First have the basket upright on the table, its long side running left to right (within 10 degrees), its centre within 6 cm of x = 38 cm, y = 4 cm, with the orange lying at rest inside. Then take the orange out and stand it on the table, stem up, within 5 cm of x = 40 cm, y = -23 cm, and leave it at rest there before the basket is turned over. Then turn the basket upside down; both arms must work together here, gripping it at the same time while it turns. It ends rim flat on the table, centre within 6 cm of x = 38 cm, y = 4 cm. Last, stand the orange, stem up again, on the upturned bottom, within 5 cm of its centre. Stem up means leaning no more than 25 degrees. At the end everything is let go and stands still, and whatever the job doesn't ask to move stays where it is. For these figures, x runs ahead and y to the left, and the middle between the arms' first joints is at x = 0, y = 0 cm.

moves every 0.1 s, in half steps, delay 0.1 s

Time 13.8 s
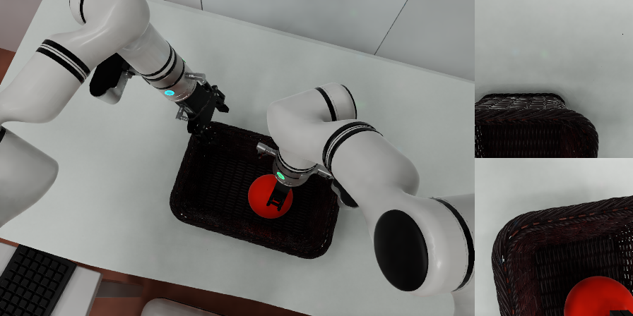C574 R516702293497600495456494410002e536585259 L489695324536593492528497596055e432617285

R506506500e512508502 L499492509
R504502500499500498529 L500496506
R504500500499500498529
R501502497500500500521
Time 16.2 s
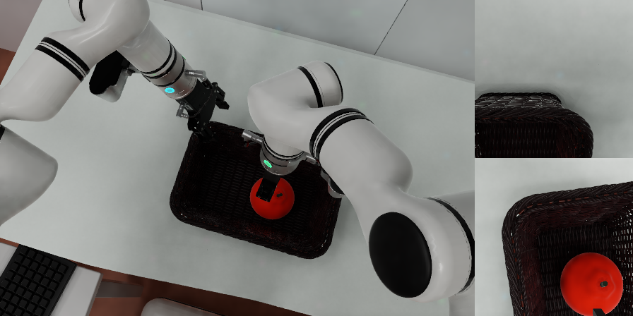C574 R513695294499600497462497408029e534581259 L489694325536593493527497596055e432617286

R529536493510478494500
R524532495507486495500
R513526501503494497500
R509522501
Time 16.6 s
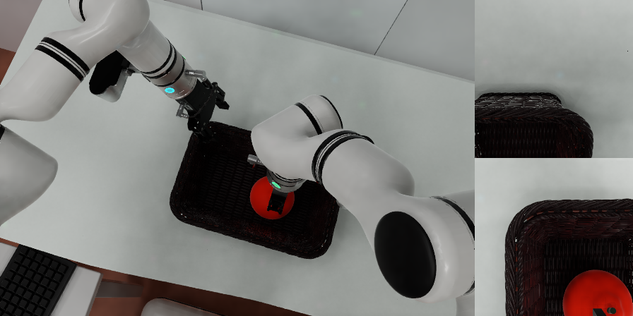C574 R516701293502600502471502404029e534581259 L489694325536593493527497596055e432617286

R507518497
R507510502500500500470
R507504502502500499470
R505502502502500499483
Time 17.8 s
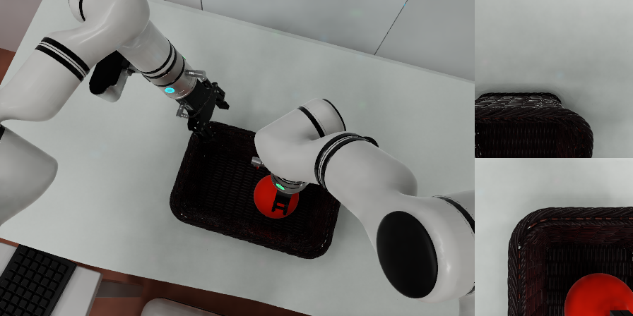C574 R518697293503600501472502404001e535576258 L489694325536593493527497596055e432617286

R509400505
R519398503
R523416504
R521434505
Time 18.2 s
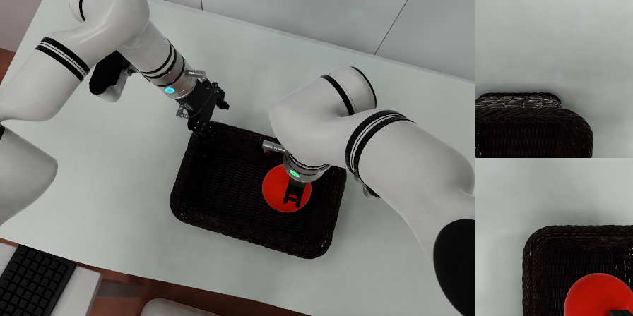C574 R522678293503600502472503404001e539564255 L489694325536593493527497596055e432617286

R511466500
R498486501
R494498496
R495498498
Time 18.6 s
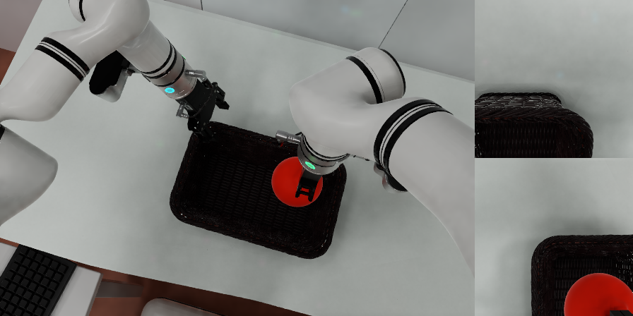C574 R524674293503600502472503404001e542560253 L489694325536593493527497596055e432617286

R495498498
R494498500
R496500500
hold
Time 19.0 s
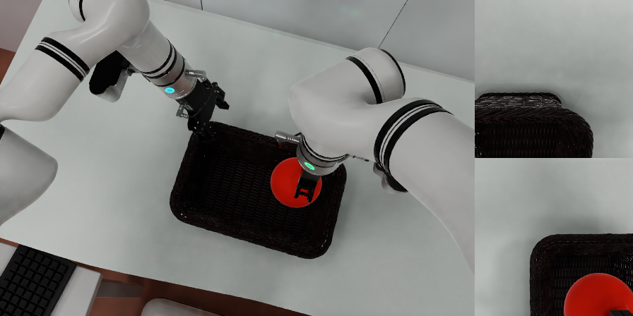C574 R524674293502600502472503404001e542559253 L489694325536593493527497596055e432617286

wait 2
R521500498
R544500498498498501499
R584500499
R611500499498504501499
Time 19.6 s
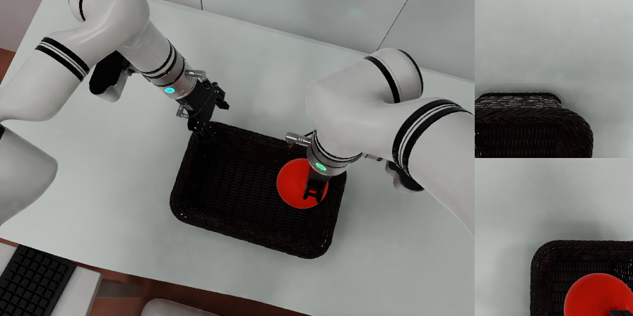C574 R531674293501600501474502403001e548559252 L489694325536593493527497596055e432617286

R626500498496504501499
R628500497
R631502494496506500499
R631504494496506501499
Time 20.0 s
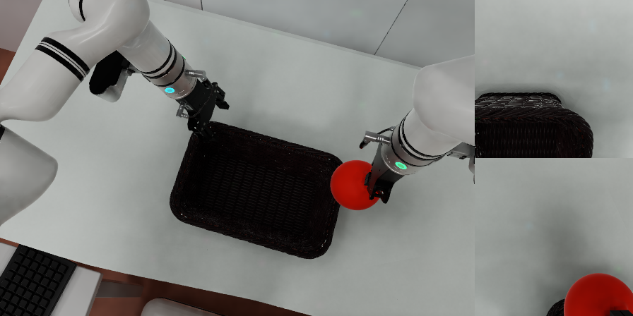C574 R555674292500600499474499403001e563561251 L489694325536593493527497596055e432617286

R611538493
R593570491497504499499
R550600491
R519616493
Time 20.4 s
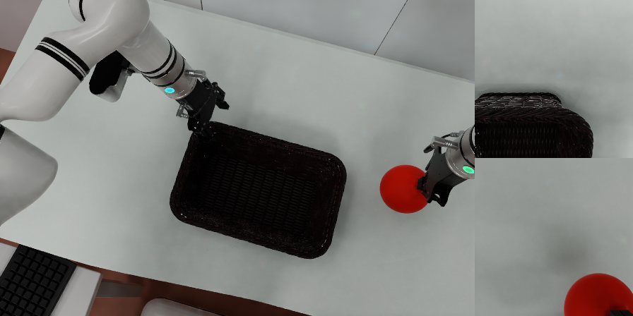C574 R574685293500600499473499404001e572570251 L489694325536593493527497596055e432617286

R502602488
R502580488
R503554492
R503540492
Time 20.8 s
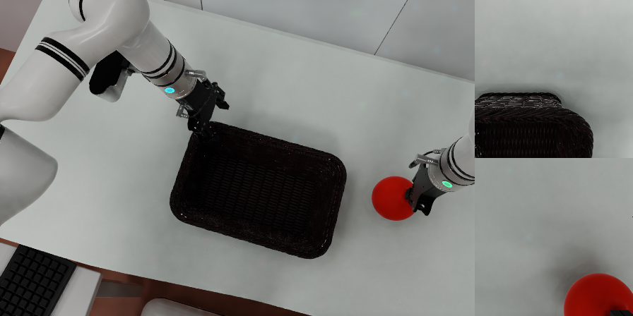C574 R573701292499600498473498404001e572582254 L489694325536593493527497596055e432617286

R505526496
R505520496
R505510496
R505506496
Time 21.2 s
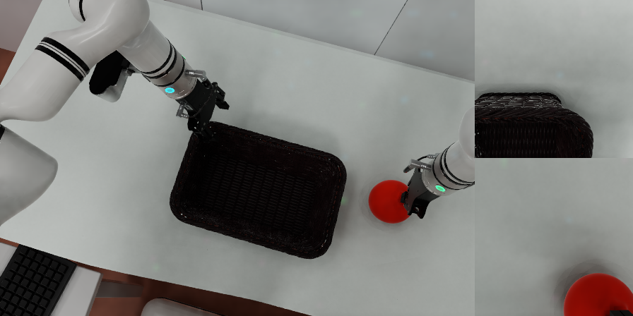C574 R573705292499600498473498404001e572586254 L489694325536593493527497596055e432617286

R505502496498500501529
R505502496498500501529
R501502497500502500521
R499502496500500500505
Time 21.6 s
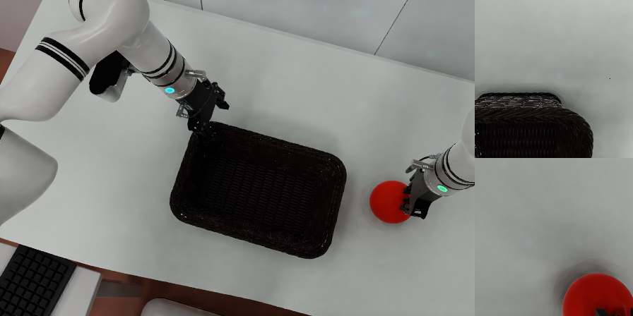C574 R573705291499600498472498404029e572586254 L489694325536593493527497596055e432617286

hold
R505500502
R504500500
R501476497
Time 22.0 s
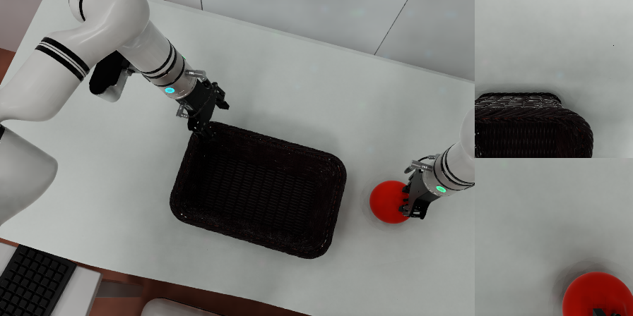C574 R574705292499600498473498404029e572585254 L489694325536593493527497596055e432617286

R502450499
R469438525506502509526
R433442542510502520526
R398468553514500529516
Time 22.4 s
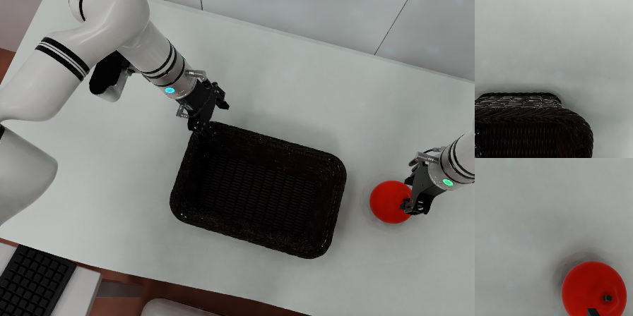C574 R567695295492600500473498404053e573581253 L489694325536593493527497596055e432617286

R390492558515500533500
R386506555515502533500
R391510550512502532500
R414508538510500526500
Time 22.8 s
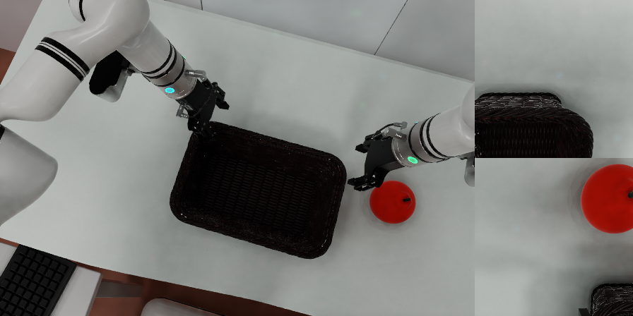C574 R544693307470595512472503404055e573584253 L489694325536593493527497596055e432617286

R437508525507502519500
R468504511502502510500
R487502505
R496502501
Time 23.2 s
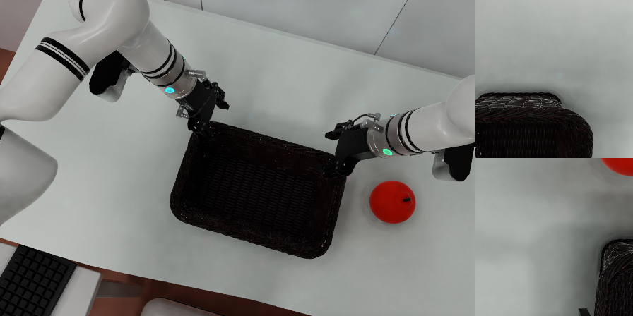C574 R537694311462591515471503404055e572589254 L489694325536593493527497596055e432617286

R493500498
R495500498
R496500500
hold
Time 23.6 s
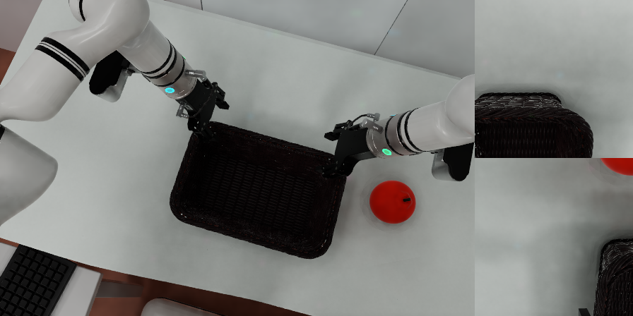C574 R536694310462591514471503404055e572591254 L489694325536593493527497596055e433617285

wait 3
R495518504 L508518499
R490538506 L517536495
R483546500 L520544492
R480542499 L519540493
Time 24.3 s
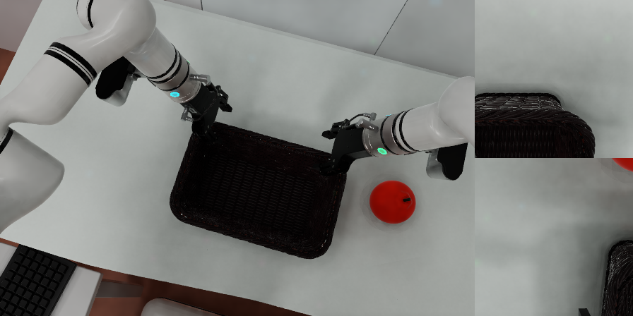C574 R535700312462591515471504404055e569595255 L492700324536593493527497596055e435618285

R485530500 L513530495
R486524497 L511522496
R492512497500498500494 L506512498500502500494
R496504495500498500494 L503504497500502500494
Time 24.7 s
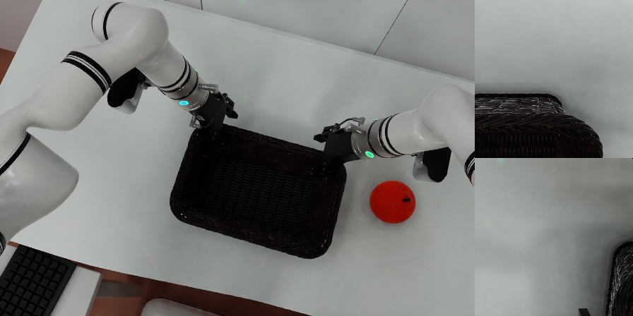C574 R533705312462591515472503404054e566600255 L493705324536593493527497596054e438619284

R500500500500500500488 L503500497500500500488
R503498503500500500488 L504500499500500500488
R503500501500500500488 L499502498500502500488
R499502498500500500488 L499502498500502500488
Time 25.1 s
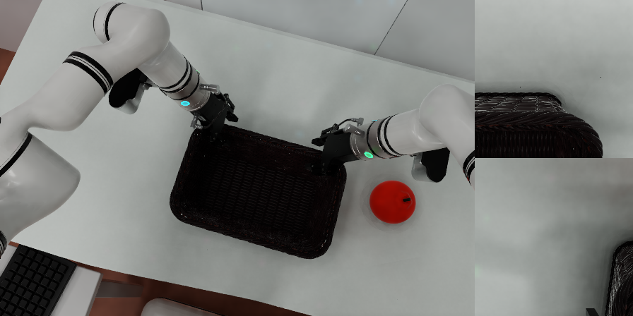C574 R533705312462591515472504404038e566600255 L494705324536593493528496596038e439619284

R499500498500500500488 L501502497500500500488
R503498501499500498488 L501502497500500500488
R503498503499500498488 L500500500500500500488
R500500500500500500488e506506498 L500500500500500500488
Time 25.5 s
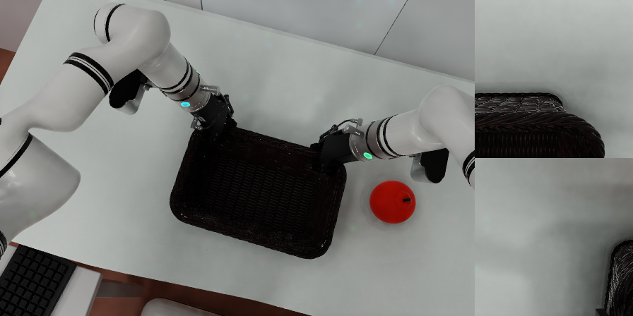C574 R533704313462591515472503404021e567600255 L494705324536593493528496596022e439619284

R499502496500500500489e507506497 L500500500500500500488
R501502497500500500494 L500500500500500500489
R501502497500500500494 L500500500500500500494
R501502497500500500494 L500500500500500500494
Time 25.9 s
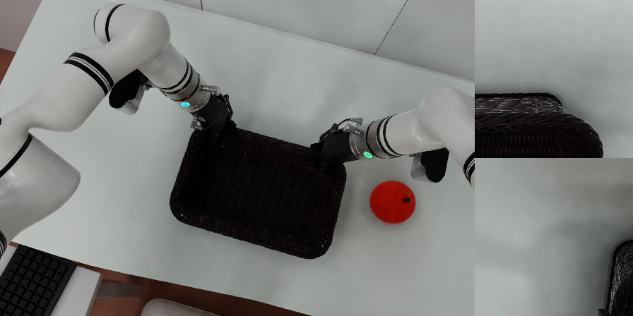C574 R533704313462591515472504404020e567601255 L494705324536593493528496596020e439619284

R502502499500500500504 L500500500500500500494
R502502499 L500500500500500500504
R499502498
hold
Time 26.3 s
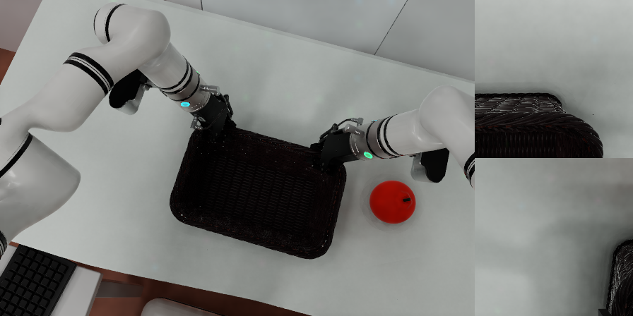C574 R532704313461591515471504404020e568600255 L494705324536593493528496596020e438619284

hold
R502474499507500497500 L501474502508500499500
R502448499515500494500 L501448502516500496500
R506426509527498492500 L500432506527502492500
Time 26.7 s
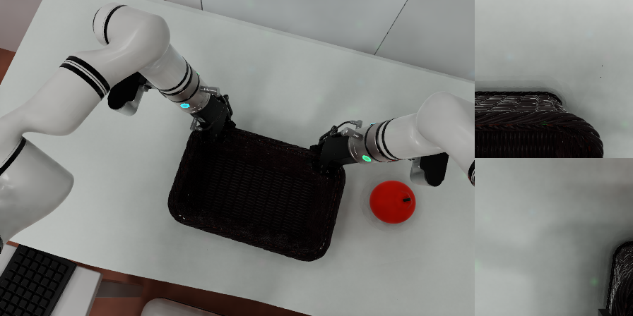C574 R532701311463591519471508405021e571593254 L494700323536593498528492596020e433622282

R506418515535498491500 L499428509532500489500
R506424515541498488500 L498436507538500487500
R504430516546498486500 L497444510544500487500
R500440515549498487500 L495458509544498487500
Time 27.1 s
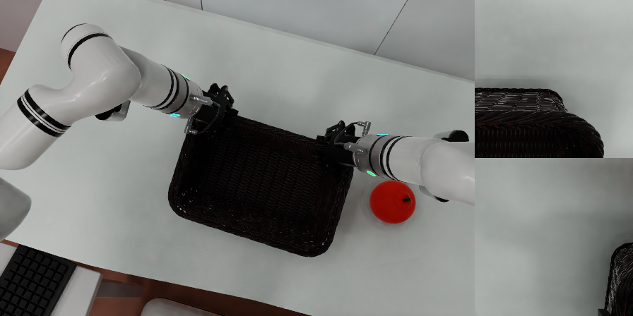C574 R533688312471586543473535411021e572575252 L495686324545587522527464589020e419630274

R496448517549496487500 L494466511545498489500
R492464512545498489500 L491480510545498489500e467556412
R491476510544498487500 L488488509545498489500e472556397
R494484507544498487500 L491494506542496488500
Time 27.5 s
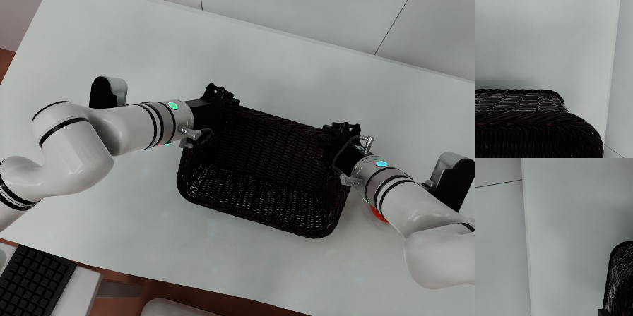C574 R534680314478569569479566428020e561572255 L496680326553570549522434572020e411639258

R493488505545500489500 L493494505542496488500
R496492501543500489500 L495494504542498488500
R496496500541500490500 L495496504542498486500
R496496501543500489500 L495496504542498486500
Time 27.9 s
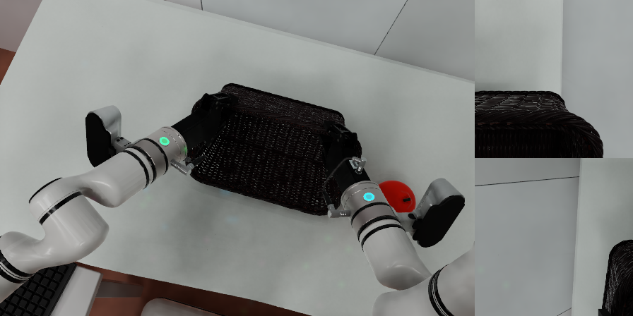C574 R534678316483545588487587453020e556591258 L496678327558545568514413547020e409646236

R497496499543500489500 L494496502542498488500
R497498499543500489500e515620466 L497494503542498488500
R497500499543500489500e519616456 L499496503542498488500
R500502496542502492500 L499496503544498487500
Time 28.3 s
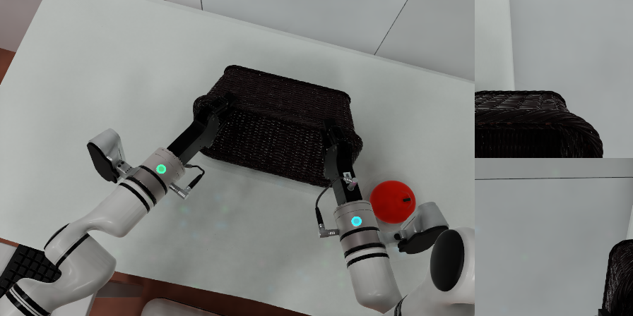C574 R534676317485516598497598483020e555614253 L496677328560517578505402517020e415648223

R500502496544502491500 L499496503544498485500
R500504496538502494500 L499500503536500488500
R500506496530502495500e498580430 L501502502530500488500
R501510497520502496500e501560437 L500504504522500491500
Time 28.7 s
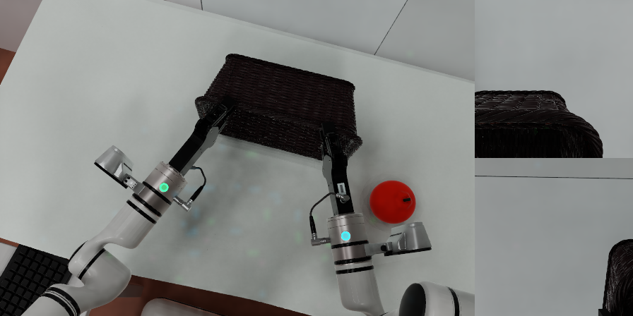C574 R534677317485490598504599510020e554633242 L495678328560490579497401490020e424650226

R505512496514502499500 L501506504515500494500
R496512474506502500500 L496506478506500498500
R489512451499502503500 L487508456
R481520436493500503500 L478520438494498500500
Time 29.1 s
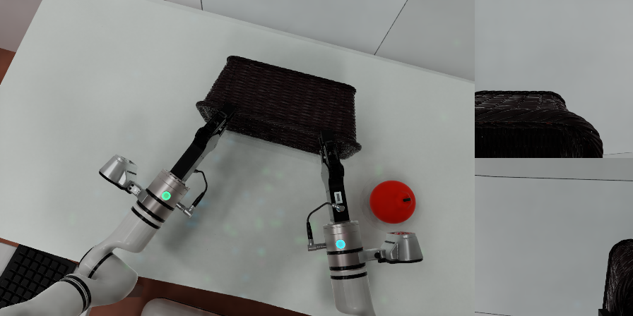C574 R533680312486486598505599515020e554641233 L495681323560485578496401485020e425650231

R480526428491500504500e514516471 L475524430490498502500
R479540424487500505500e514522460 L473540425487500505500e464492447
R481554424483500507500 L474552422485500506500e468490457
R484566431479502506500 L475566430481500505500
